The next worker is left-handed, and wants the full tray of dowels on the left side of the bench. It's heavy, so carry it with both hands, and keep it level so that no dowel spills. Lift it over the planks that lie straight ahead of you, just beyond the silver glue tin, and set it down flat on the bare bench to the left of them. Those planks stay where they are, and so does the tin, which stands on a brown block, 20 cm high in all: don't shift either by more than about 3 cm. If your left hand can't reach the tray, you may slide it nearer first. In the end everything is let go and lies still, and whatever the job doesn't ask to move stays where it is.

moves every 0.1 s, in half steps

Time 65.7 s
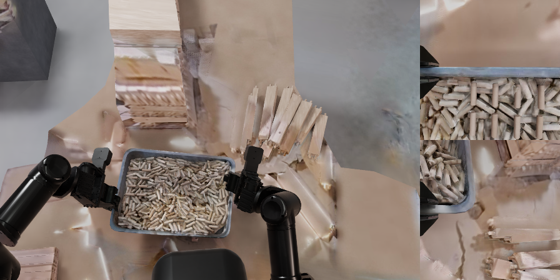C561 R522794384485579560596527489011e553760276 L427795357519598500598481491011e385711296

R432496508 L436500508496500500490
R430494510 L432498510
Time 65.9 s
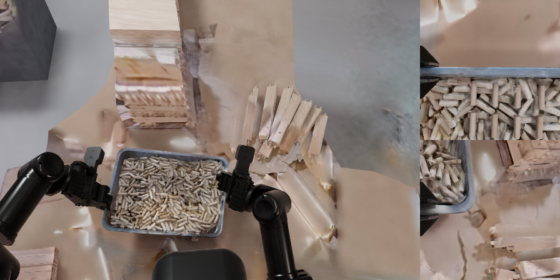C561 R514794385485579559596527488011e552760278 L419796358519598499598481490011e385710297

R434494510 L436496508
R434496510500502500490 L436496508
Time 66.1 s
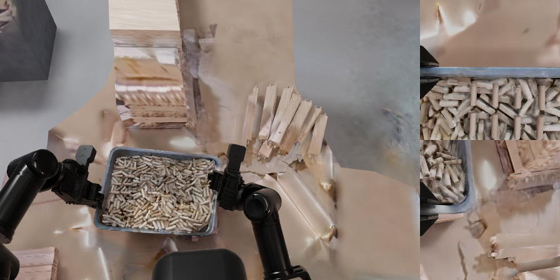C561 R508794385485579559596527488011e551759280 L413796359519598499598481490011e385709297

R428496508 L430498508498500498490
R434494508 L436496508
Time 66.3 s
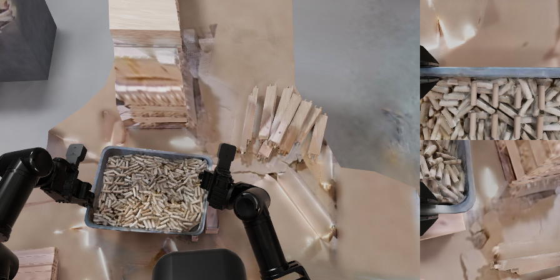C561 R501794386486579559595527487011e550758283 L406795360519598499598481490011e385708298

R436494510 L438496508
R430496510500502498490e494478542 L432498508498500500490e507472516
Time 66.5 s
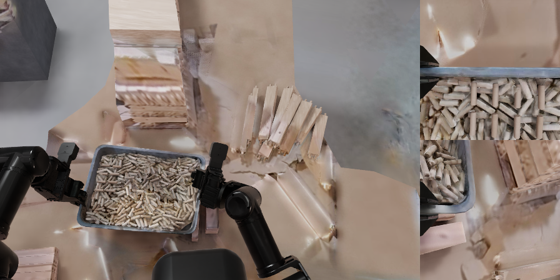C561 R495794387486580559595527487011e549756286 L400795361520598498598480490011e386706299

R434496508e494478542 L438498506e507472516
R436500508 L436504506496500500490
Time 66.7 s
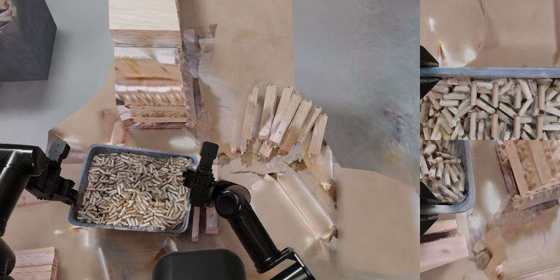C561 R488794387487580559595526486011e549754290 L393795362520598498597480489011e386703300

R432506506500500498490 L432512504
R436506504e488472543 L438514500
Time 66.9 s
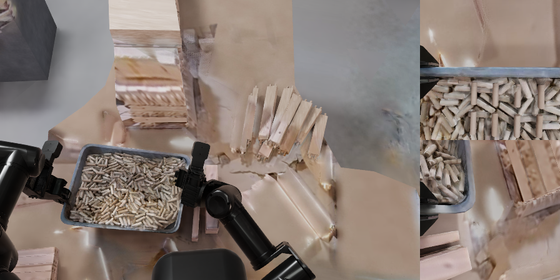C561 R482796387487580558595526486011e547752293 L387796363520598497597480489011e388703302

R450524497 L451534491
R461546492 L463554486
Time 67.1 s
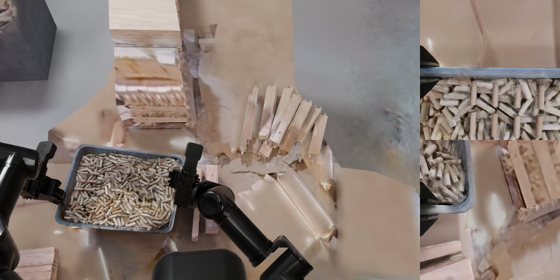C561 R478799387487580559595526486011e546750295 L382799363520598498597480489011e389704302

R469550484 L471556480
R479548483 L483556477
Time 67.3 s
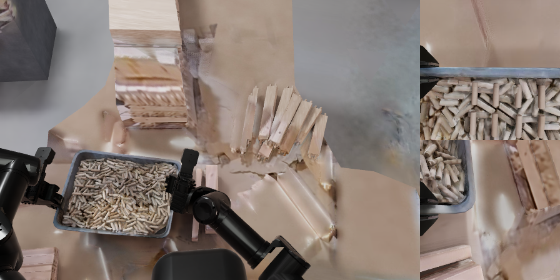C561 R475804386487580558596526486011e545750295 L380805362520598497597480489011e390707302

R487544487 L489552481498500500490
R491538486498500500490 L493546478
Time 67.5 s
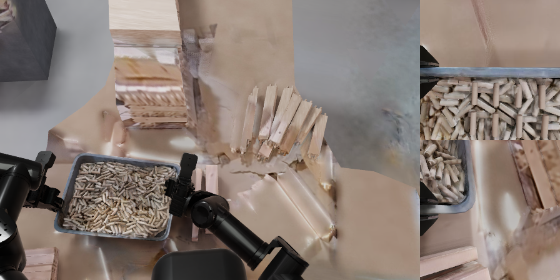C561 R475809384487580558596526486011e545750295 L379809360520598497597480489011e391709302

R493532488e502496506 L495540482
R494526492e502494508 L495534486
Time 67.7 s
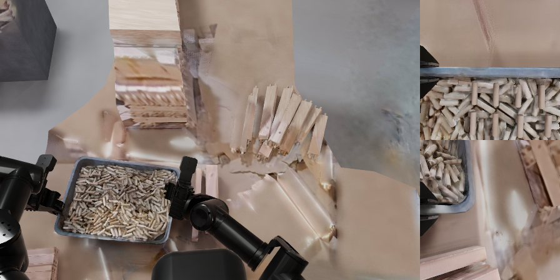C561 R474812383487581557595526485011e545750296 L379813359520598497597480489011e391711302

R496518498 L497528488
R496514500 L497524490
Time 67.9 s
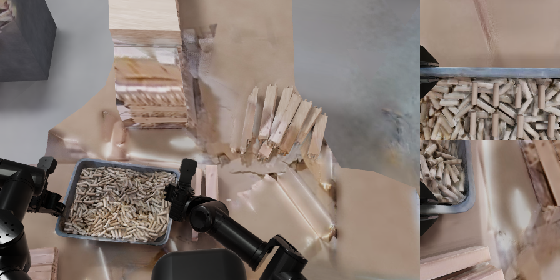C561 R474814383487581557596526485011e545750296 L379814359520598497597480489011e392712302

R496512500 L498522492
R494510500 L498518492
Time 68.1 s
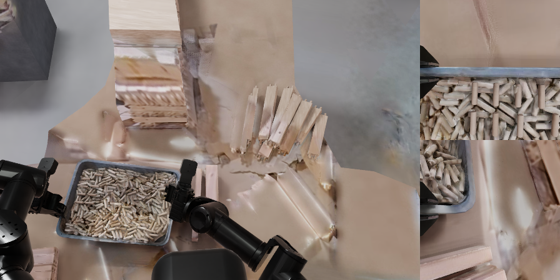C561 R474816383487581557596526485011e545750296 L379817359520598497597480489011e393714303

R494506500e503490514 L498514492
R494506500e505488518 L498514494
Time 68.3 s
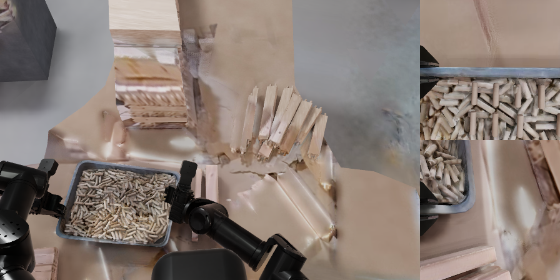C561 R474817382487581557595526485011e545749297 L379818358520598497597480489011e394714303

R498502506 L500514496
R496504506 L500514496
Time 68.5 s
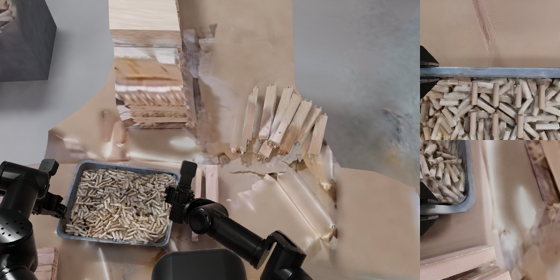C561 R474818383487581558596526485011e545748298 L379819359520598497597480489011e395715304

R496506502 L498514494
R496504500 L498512492
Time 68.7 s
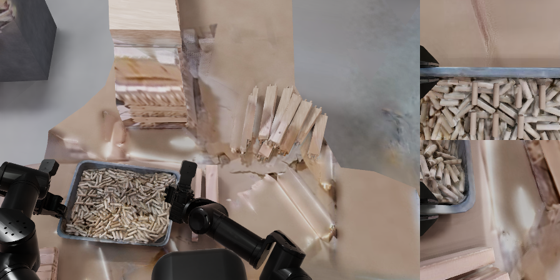C561 R474818383487580558596526486011e545748298 L379819359520598497597480489011e396716304

R498502498500500500514 L500508492496500500516
R498502498500500500511e500494508 L500504492496500500516
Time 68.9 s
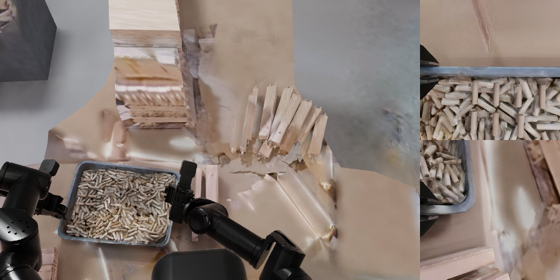C561 R473818383486580558595527485015e545748298 L379820359520598496597479488017e397716304

R498502498500500500509e500494508 L500504492498498500514
R504506498 L491504490498498502505
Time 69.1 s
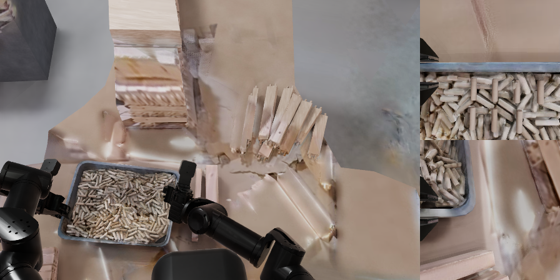C561 R473818383486580558595527486020e545747299 L380820359521598496597479488025e397716305

R506506498 L489504491
R506506498 L489506491
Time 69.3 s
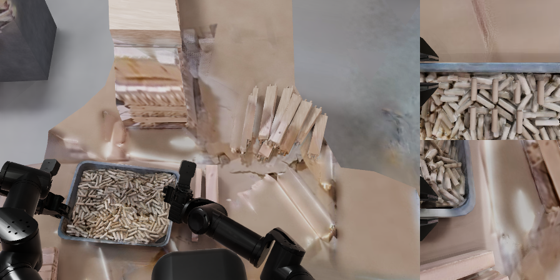C561 R473818383486580558595527486021e545747299 L380819359521598496597479489026e397716304

R504506498 L489506491
R504506498 L491506490
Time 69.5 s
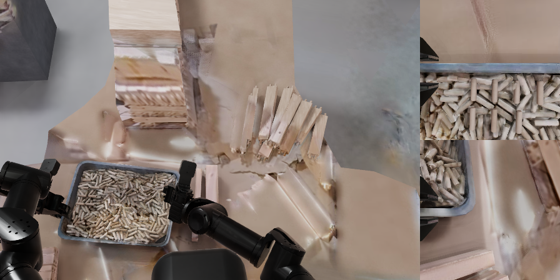C561 R473818383486580558595527486021e545747299 L380819359521598497597479489026e397716305

R504506498 L491506490
R504506498 L491506490
R504506498 L491506490
R502504498 L491506488
